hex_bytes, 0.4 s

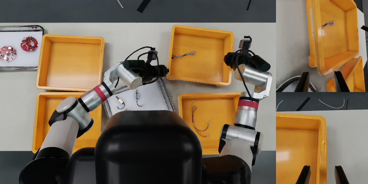R 495 895 329, 14 76 63, 99 -7 -13, 40. L 129 901 247, 70 67 25, 70 -70 -9, 40. Camera 998, 0 99 15, 100 0 0

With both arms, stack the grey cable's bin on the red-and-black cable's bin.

7FA7F38098008008006267FB80680B8007FE7FF625
